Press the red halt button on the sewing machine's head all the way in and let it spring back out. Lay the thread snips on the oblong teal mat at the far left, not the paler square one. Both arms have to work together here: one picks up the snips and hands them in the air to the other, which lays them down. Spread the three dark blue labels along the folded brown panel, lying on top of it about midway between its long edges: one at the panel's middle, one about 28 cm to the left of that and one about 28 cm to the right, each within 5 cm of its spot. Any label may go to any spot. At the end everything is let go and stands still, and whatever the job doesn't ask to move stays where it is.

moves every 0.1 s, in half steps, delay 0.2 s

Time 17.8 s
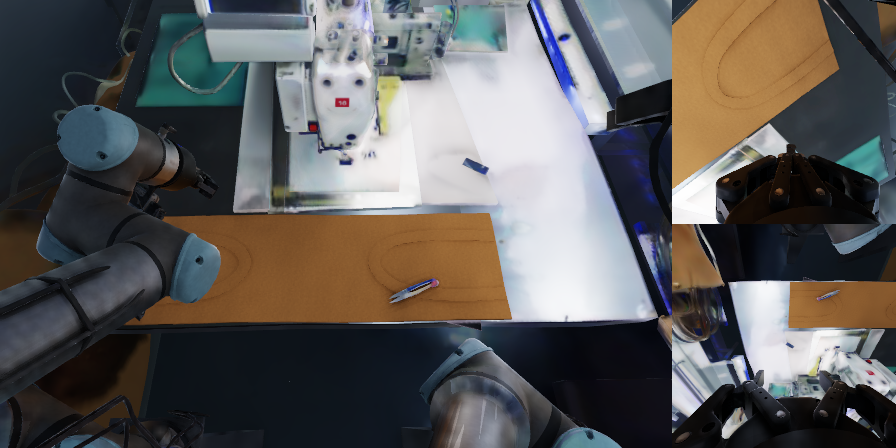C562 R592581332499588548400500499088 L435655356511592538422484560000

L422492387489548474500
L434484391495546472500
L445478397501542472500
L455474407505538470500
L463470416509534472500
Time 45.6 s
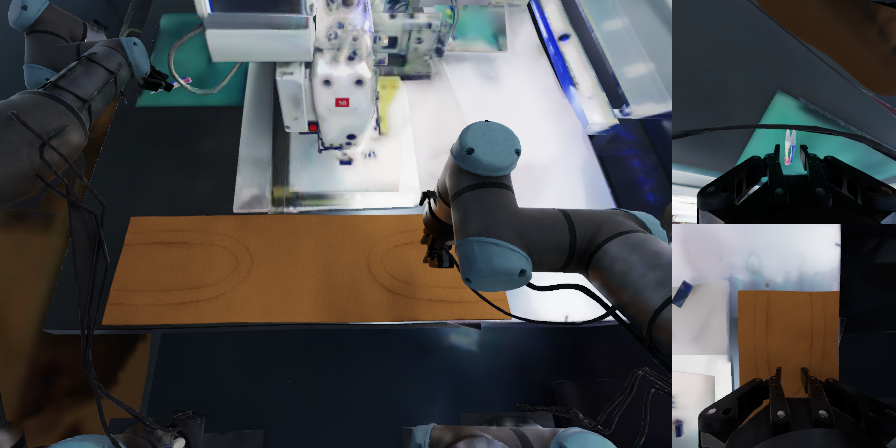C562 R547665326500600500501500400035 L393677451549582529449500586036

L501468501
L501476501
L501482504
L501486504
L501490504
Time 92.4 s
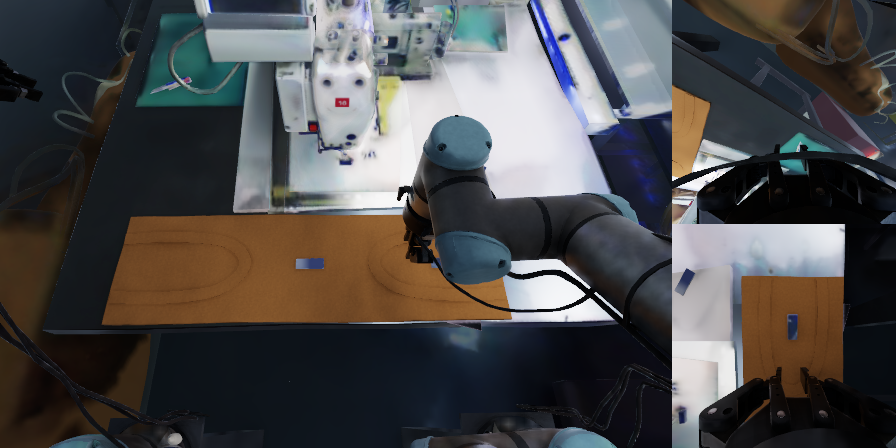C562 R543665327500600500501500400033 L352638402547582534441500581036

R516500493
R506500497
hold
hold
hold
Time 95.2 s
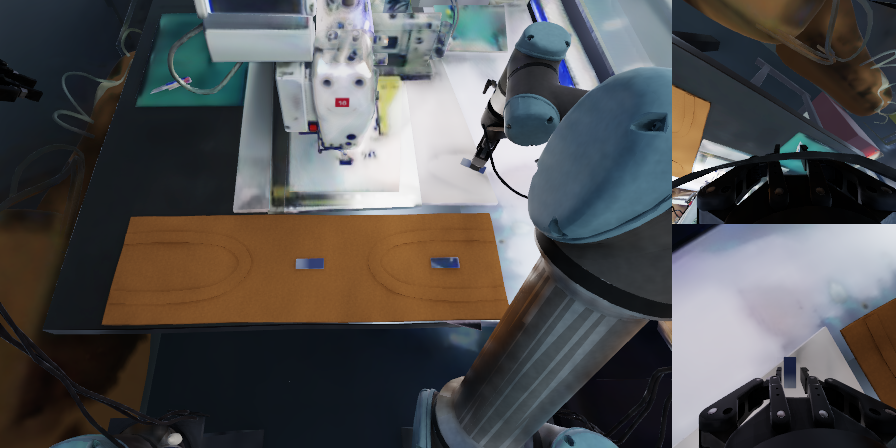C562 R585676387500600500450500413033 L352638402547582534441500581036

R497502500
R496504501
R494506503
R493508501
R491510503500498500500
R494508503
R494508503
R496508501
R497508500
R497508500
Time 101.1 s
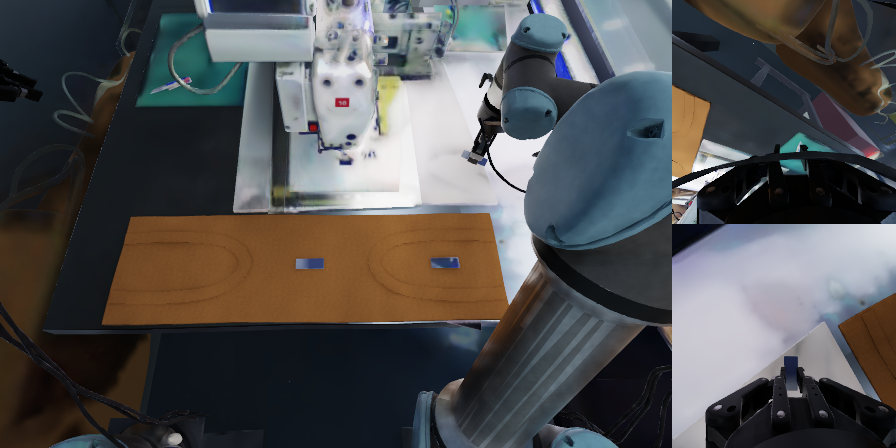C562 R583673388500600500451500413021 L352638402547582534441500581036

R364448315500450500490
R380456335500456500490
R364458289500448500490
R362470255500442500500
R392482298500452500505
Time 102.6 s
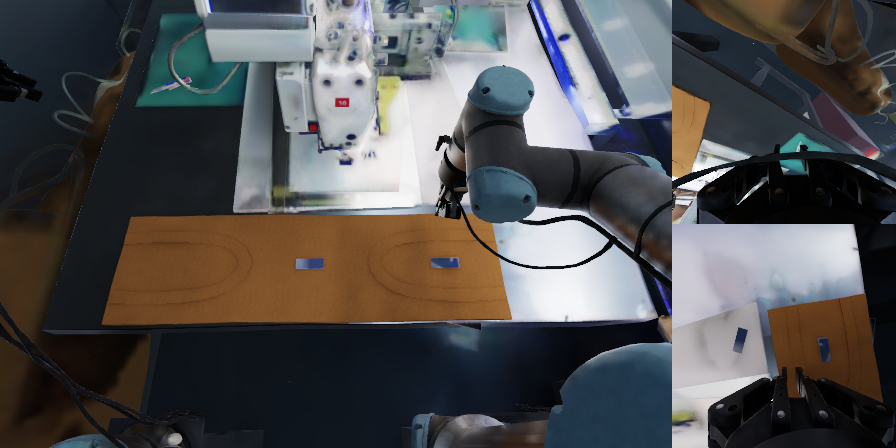C562 R556664348500600500484500401017 L352638402547582534441500581036

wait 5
R499500499500500500516
R499500499500500500516
R499500499500500500516
R500500500500500500516
R500500500500500500506
hold
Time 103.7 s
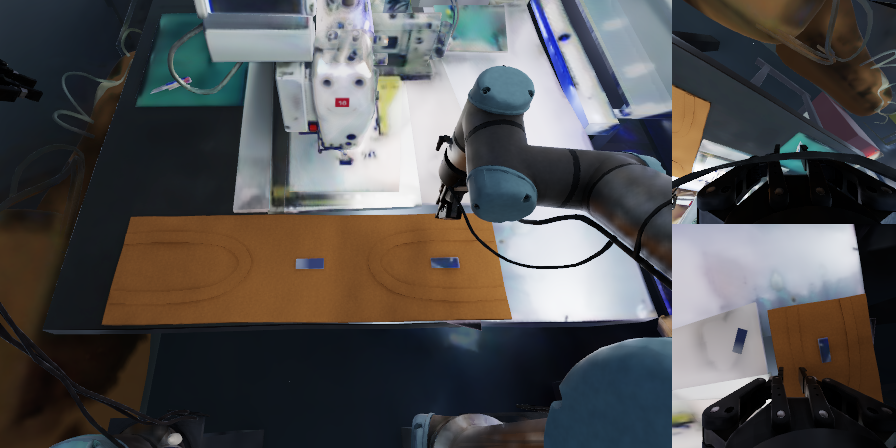C562 R556664348500600500484500401033 L352638402547582534441500581036

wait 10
R519510534500510500500
R563538609500530500500
R611572679500550500500
R603568665500546500500
R606574656500544500500
R576554605500530500500
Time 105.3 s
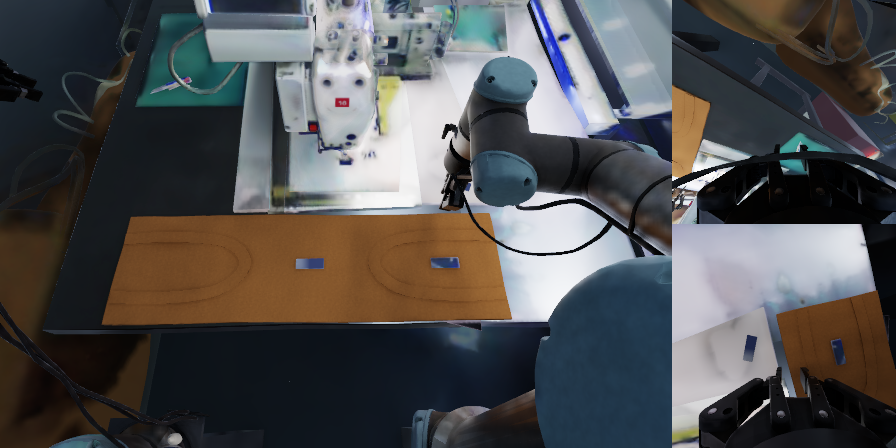C562 R564669362500600500471500404034 L352638402547582534441500581036

R550536566500520500500
R530522537500510500500
R515512519
R508506509
R506502506
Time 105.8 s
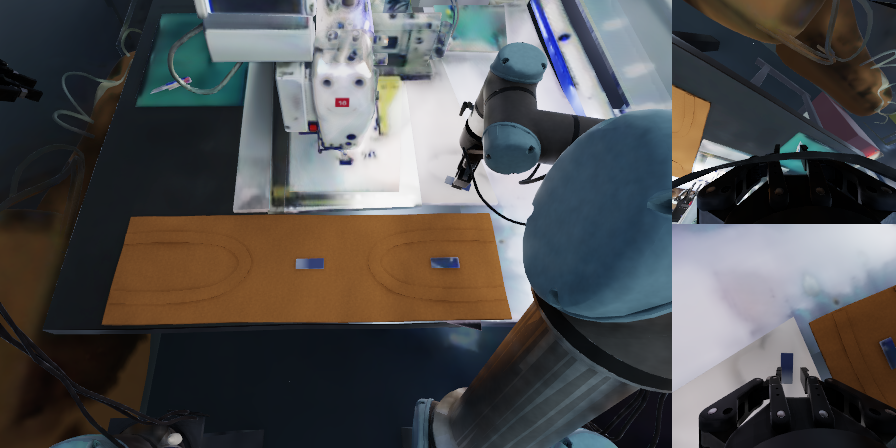C562 R573675374500600500460500408034 L352638402547582534441500581036

R503500503
hold
hold
hold
hold
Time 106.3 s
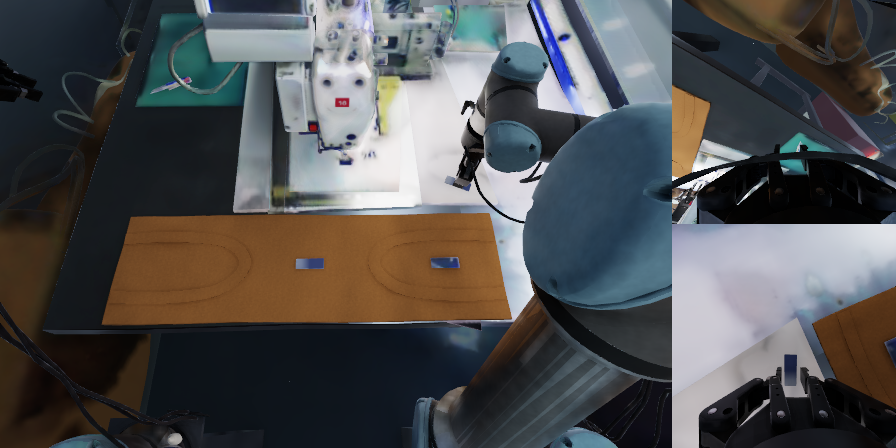C562 R573676375500600500459500409034 L352638402547582534441500581036

R499502499
R499506499
R499508499
R499510499
R499512499
R499512499
R499512499
R499512499
R499512499
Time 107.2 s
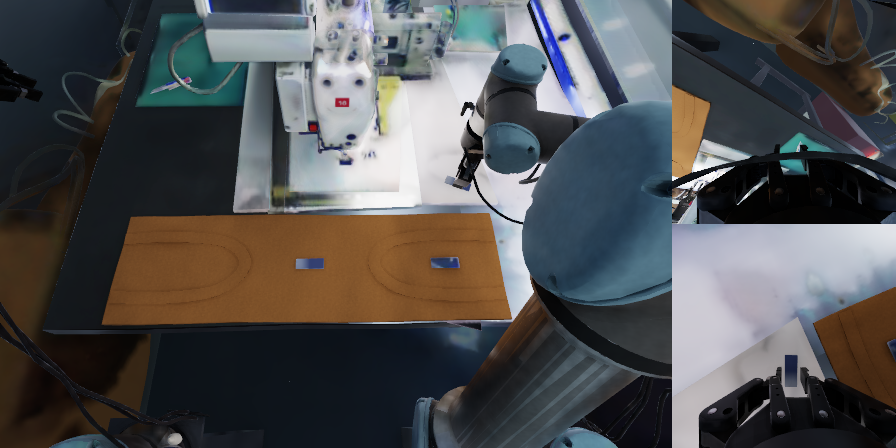C562 R573677375500600500459500409034 L352638402547582534441500581036

R499510499
R499510499
R497510497
R497510497
R497510497
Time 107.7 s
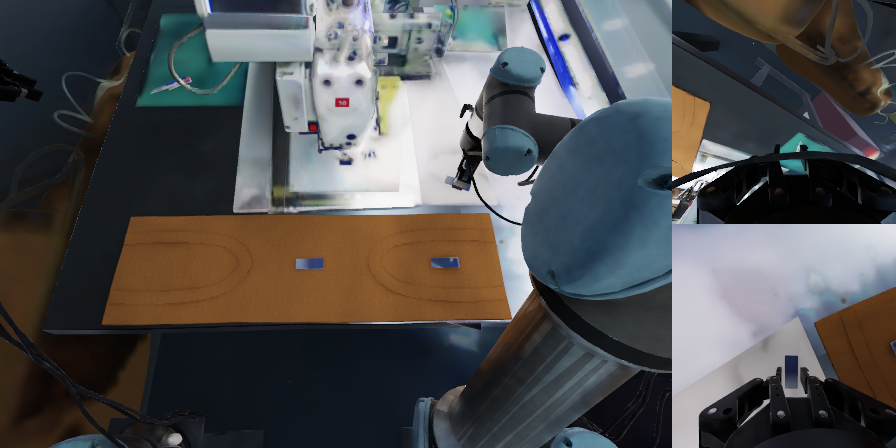C562 R573678375500600500459500409034 L352638402547582534441500581036

R499510499
R499508499
R499506499
R499504499
hold
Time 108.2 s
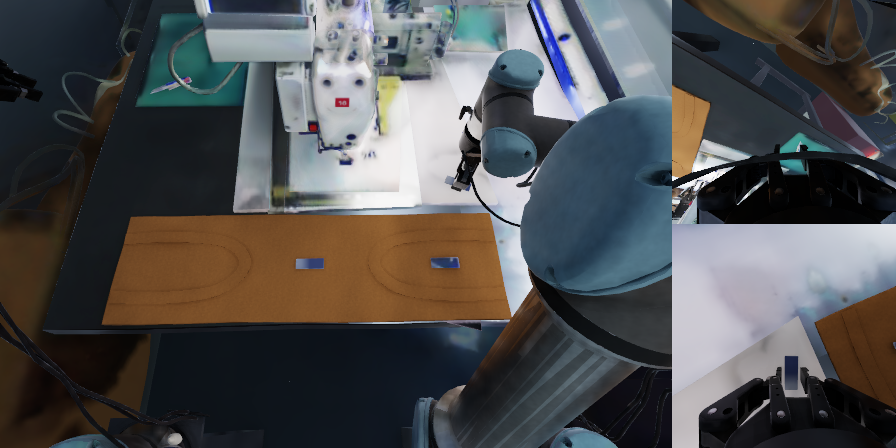C562 R573679375500600500459500409034 L352638402547582534441500581036

hold
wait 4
R500500500500500500484
R500500500500500500484
R500500500500500500484
hold
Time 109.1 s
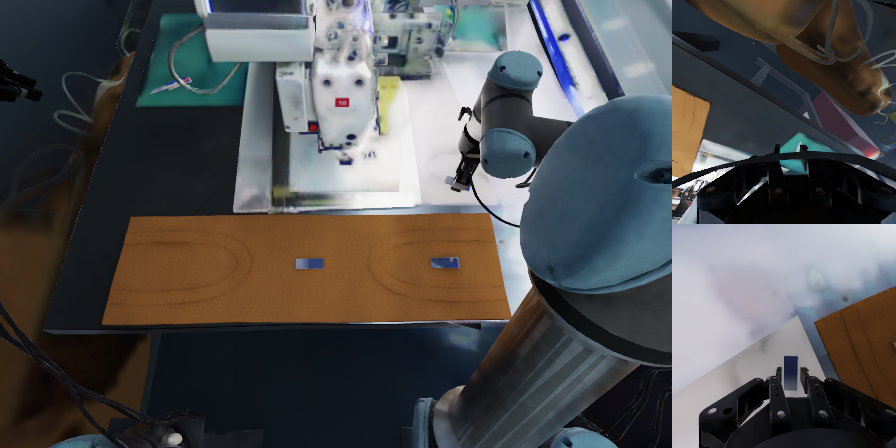C562 R573680375500600500460500409034 L352638402547582534441500581036

R501500499500500500494
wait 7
R501494499
R501488499
R497476500
R494466503
R490456507
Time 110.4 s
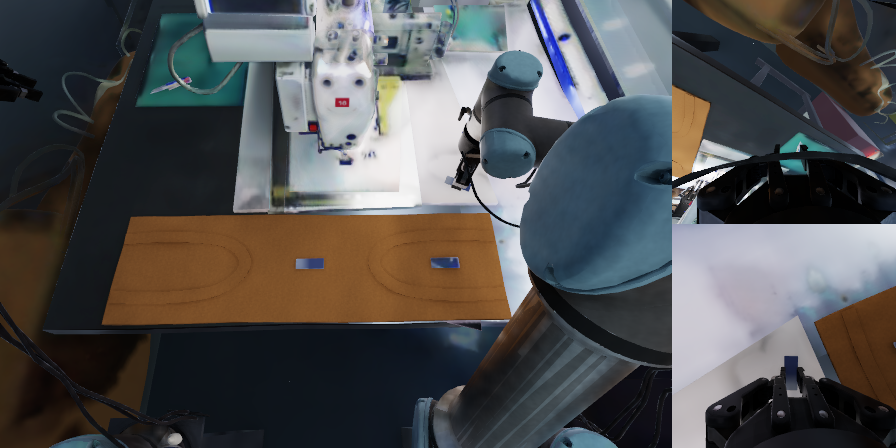C562 R573679374500600500460500409021 L352638402547582534441500581036

R491460508
R493470507
R497480506
R499486504
R499490504
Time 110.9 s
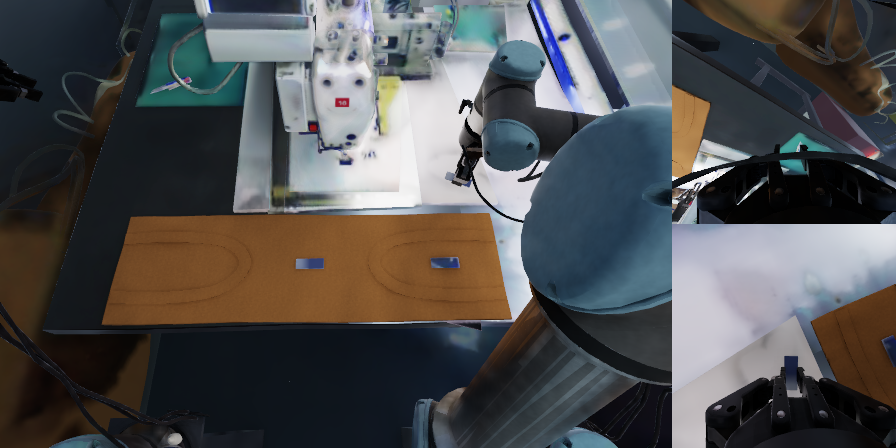C562 R572675375500600499460500409021 L352638402547582534441500581036

R500492503
R500496503
hold
hold
hold
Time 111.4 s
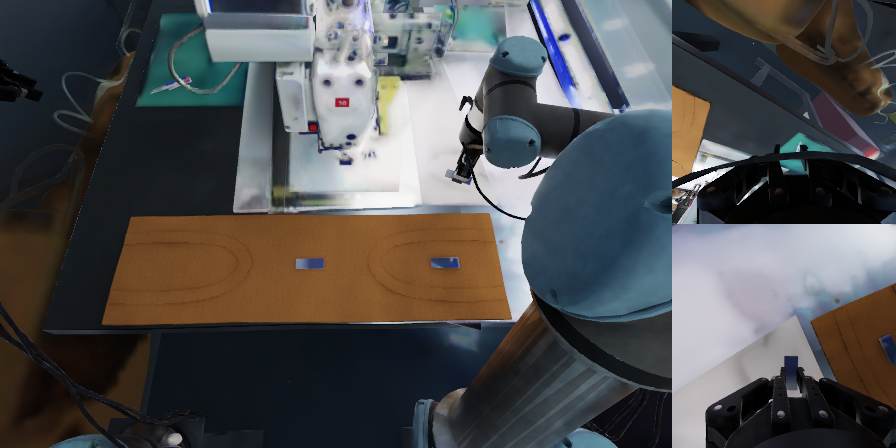C562 R572673375500600500460500409021 L352638402547582534441500581036

hold
R486494480500496500490
R452476427500482500490
R410456351500462500490
R373446275500442500490
R392456301500450500490
R389466269499442501490
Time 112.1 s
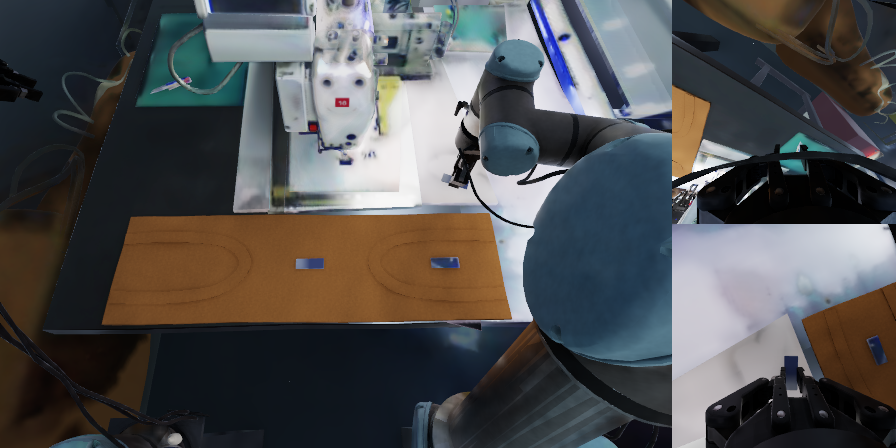C562 R565670365500600501468501405021 L352638402547582534441500581036

R400482269497444500490
R419494295497450500490
R442500347499464499490
R468504403500476500490
R484504446500488500490
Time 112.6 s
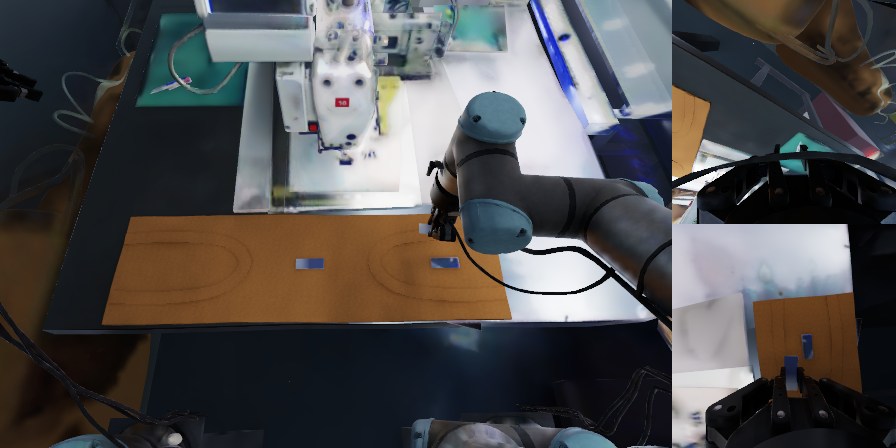C562 R549665332500600500496500400021 L352638402547582534441500581036

R493504473500494500490
R496502487
R499502493
R499502496
hold
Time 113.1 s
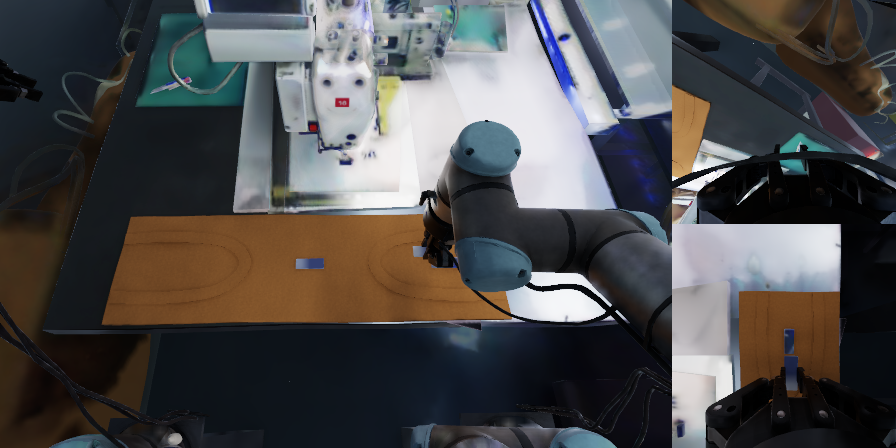C562 R547665326500600500501500400021 L352638402547582534441500581036

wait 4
R493498510
R468490528
R428482555
R377476582
R317474604
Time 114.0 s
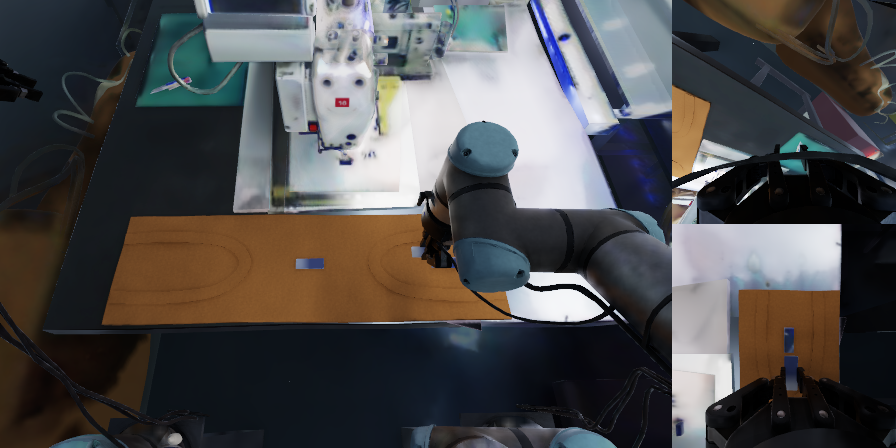C562 R545665327500600500501500400021 L352638402547582534441500581036

R253478612
R290486588
R241496577
R304502547
R248512535
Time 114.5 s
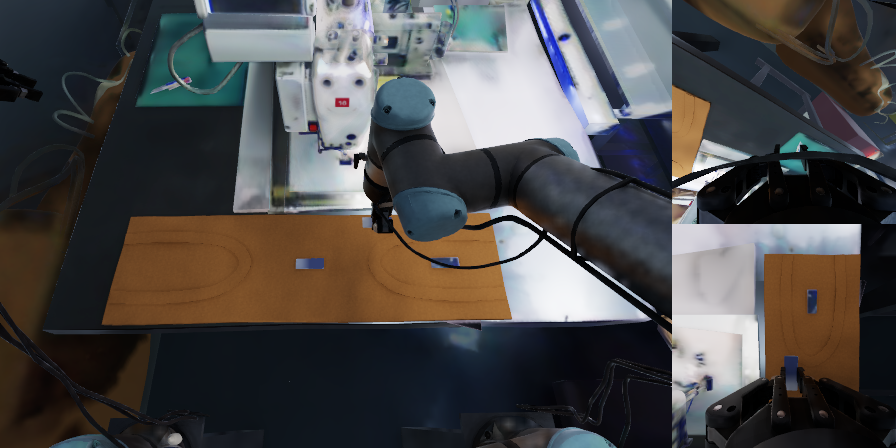C562 R517662342500600500501500400021 L352638402547582534441500581036

R191526508
R240524500
R196538470
R274532467
R242546437
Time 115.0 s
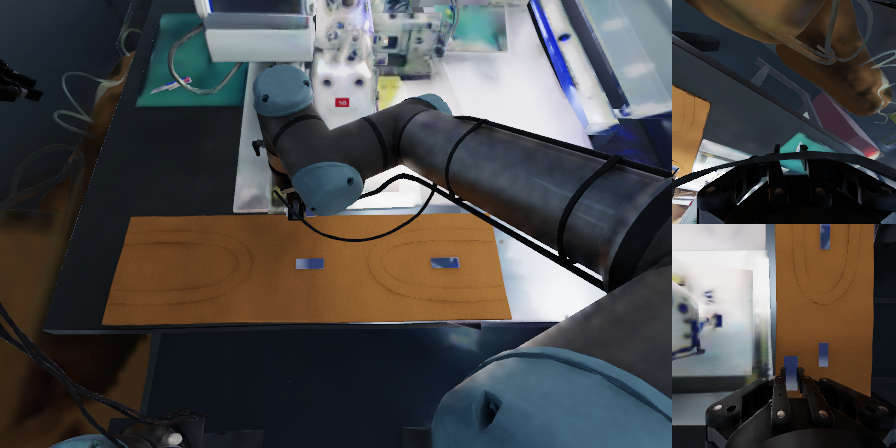C562 R478664346500600500501500400021 L352638402547582534441500581036

R309536445
R278548419
R271554398
R318546414
R332546409
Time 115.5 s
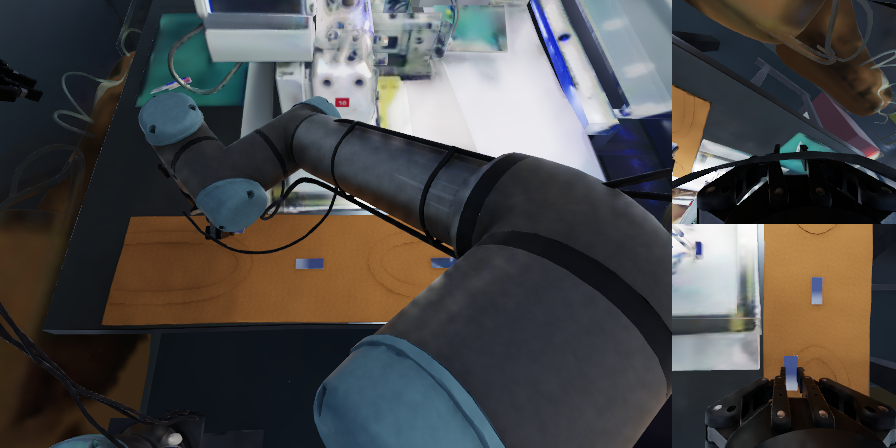C562 R443670337500600500501500400021 L352638402547582534441500581036

R373536425
R412526446
R446516464
R472510480
R487506490
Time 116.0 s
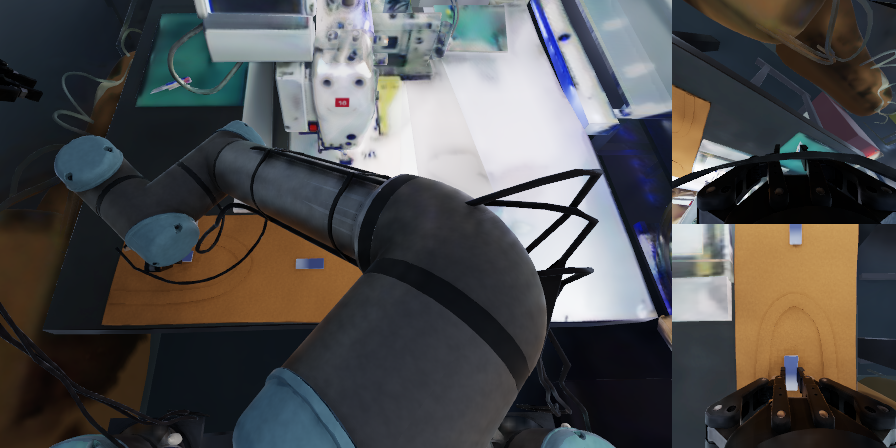C562 R422675326500600500501500400021 L352638402547582534441500581036

R494504497
R499502499
hold
hold
hold
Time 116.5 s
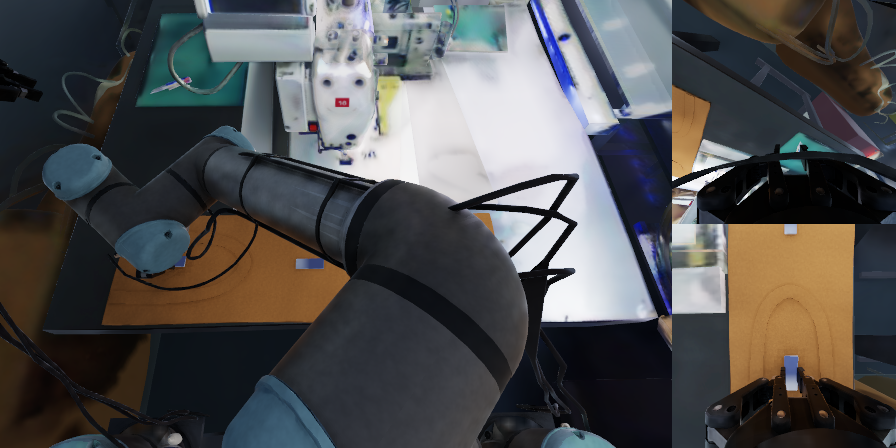C562 R420676325500600500501500400021 L352638402547582534441500581036

R500510500
R500522500
R500526500
R500526500
R500522500
R500518500
R501512499500500500514
R501510499500500500512
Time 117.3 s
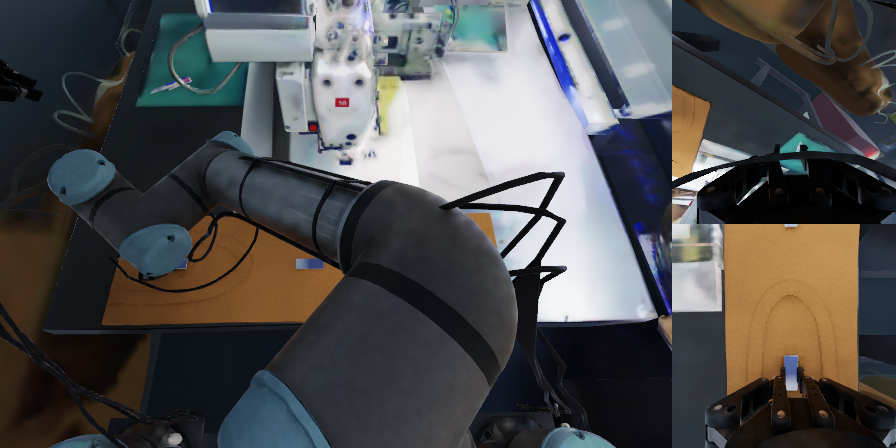C562 R420679325500600500501500400021 L352638402547582534441500581036

R501506499500500500512
R501504499500500500512
R501490499500500500508
R501478499
R500466500
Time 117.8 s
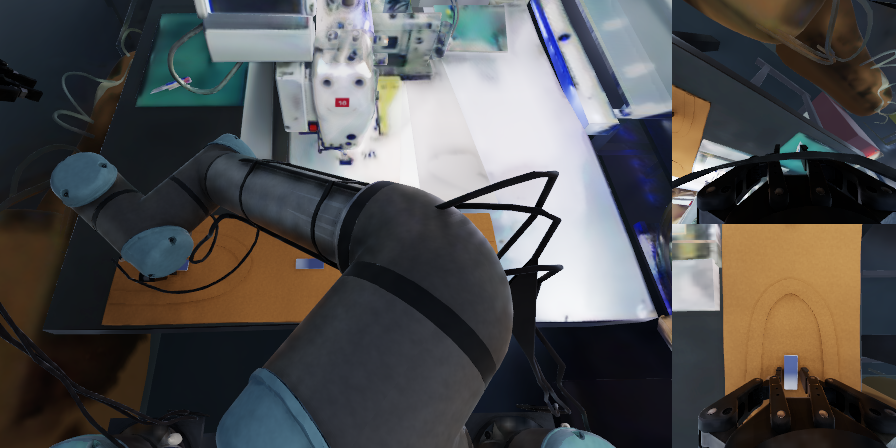C562 R420680325500600500501500400033 L352638402547582534441500581036

R500454500
R499444501
R499444501
R499442501
R499444501
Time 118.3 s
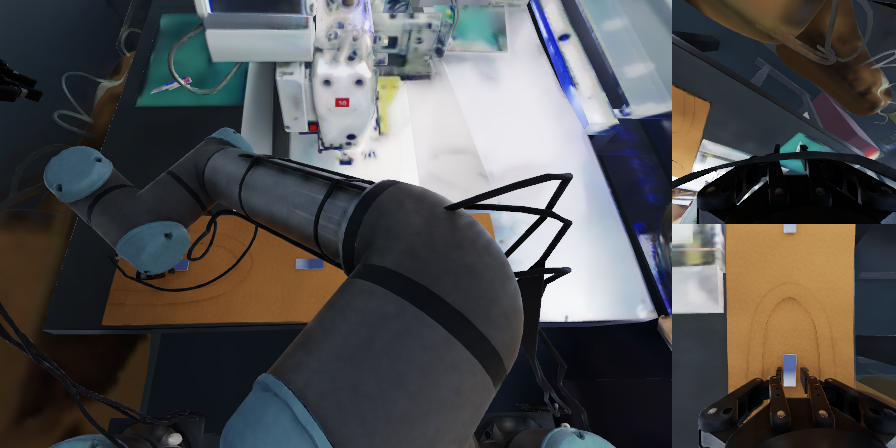C562 R420676324501600500501500400033 L352638402547582534441500581036

R499456501
R499468501
R499478501
R499484501
R499490501
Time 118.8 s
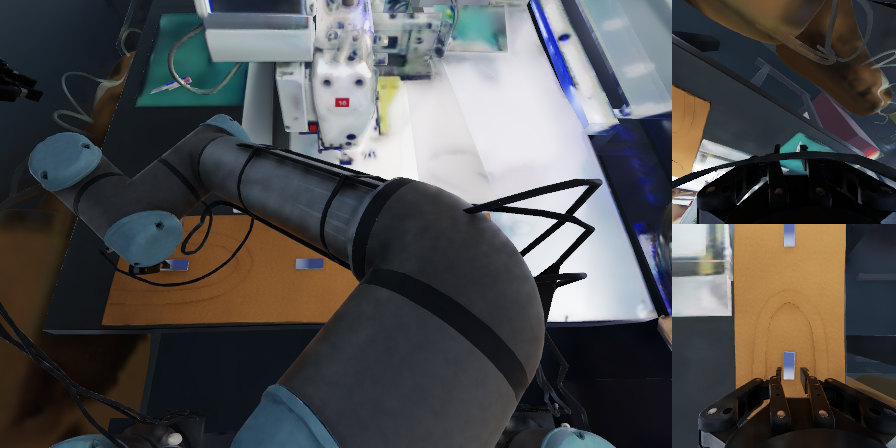C562 R420670325501600500501500400033 L352638402547582534441500581036

R499494501
hold
hold
hold
hold
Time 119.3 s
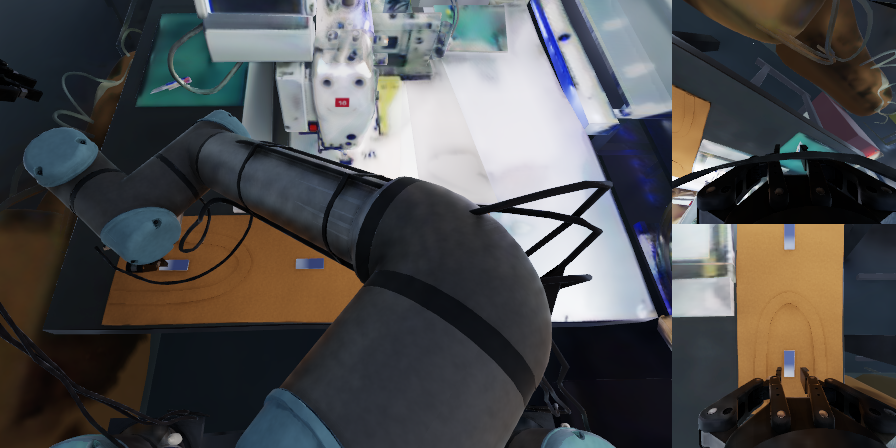C562 R420668325500600500501500400033 L352638402547582534441500581036

hold
hold
hold
R501504499
R501504499
R501504499
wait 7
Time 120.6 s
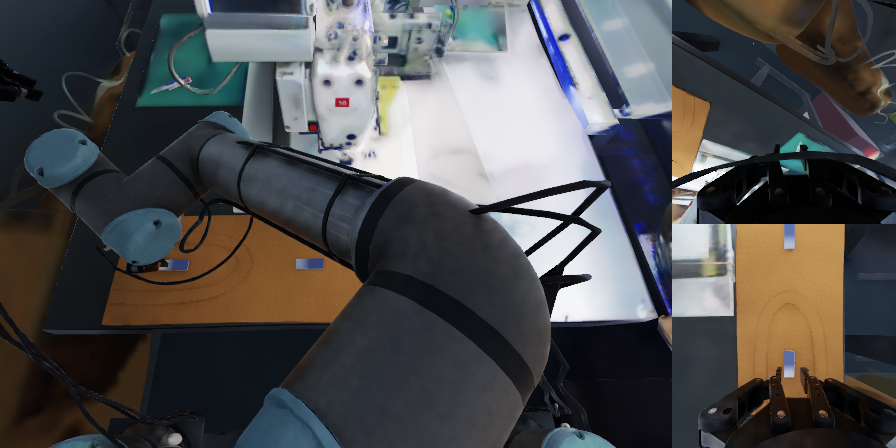C562 R420669325500600500501500400033 L352638402547582534441500581036

hold
hold
hold
hold
hold
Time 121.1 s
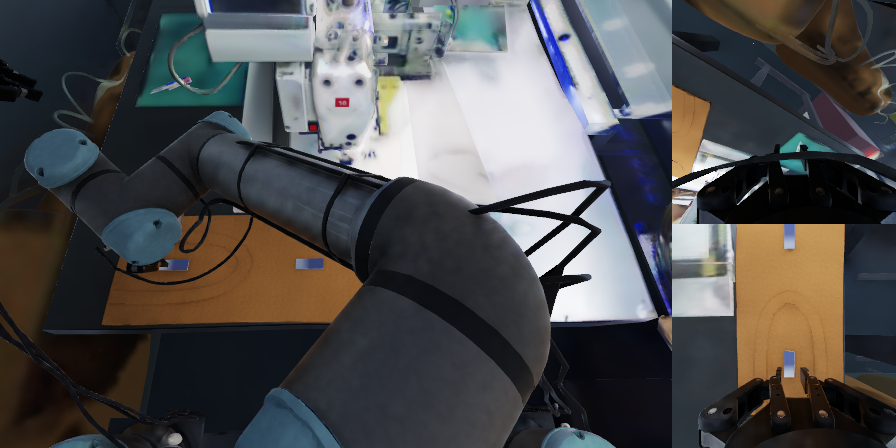C562 R420669325500600500501500400033 L352638402547582534441500581036

done
